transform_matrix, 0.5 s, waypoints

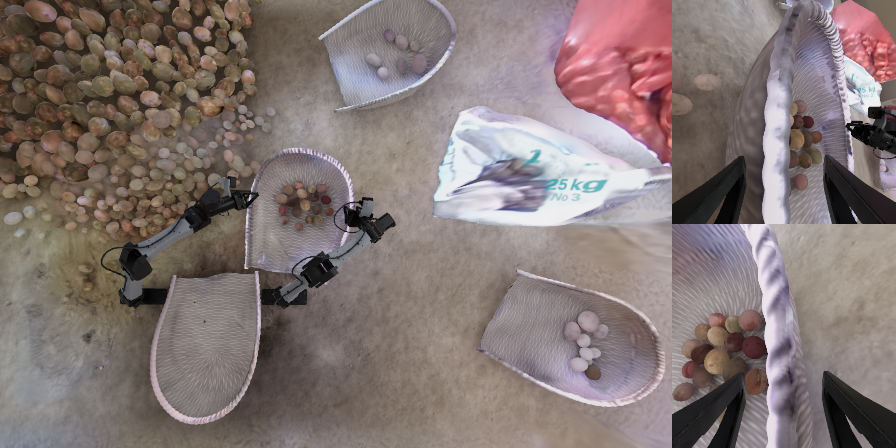R 382 -604 97, 67 42 -61, 9 -86 -50, 61. L 433 -190 155, 44 -78 -45, -29 -60 75, 61. Camera 161 -542 1433, 12 0 -99, 0 -100 0
right matrix: 0.736 0.086 0.671 0.382 -0.287 -0.859 0.424 -0.604 0.613 -0.504 -0.608 0.097; gripper: 0.061
left matrix: 0.848 -0.290 0.444 0.433 0.203 -0.596 -0.777 -0.190 0.490 0.749 -0.446 0.155; gripper: 0.061

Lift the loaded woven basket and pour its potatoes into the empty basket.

right matrix: 0.739 0.082 0.668 0.381 -0.291 -0.856 0.428 -0.602 0.607 -0.511 -0.609 0.098
left matrix: 0.847 -0.287 0.447 0.433 0.206 -0.598 -0.774 -0.189 0.490 0.748 -0.448 0.155; gripper: 0.060
